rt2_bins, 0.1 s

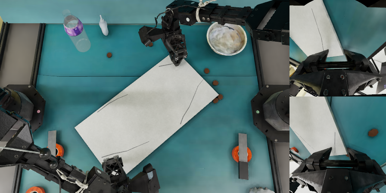R 223 -99 23, -31 -8 -95, 91 26 -32, 61. L -200 98 22, 30 8 -95, -91 -26 -31, 61. Camera -172 3 792, 29 1 -96, 0 -100 -1

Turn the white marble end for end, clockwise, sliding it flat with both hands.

0 126 124 128 128 129 126 0 130 132 128 128 127 127 0
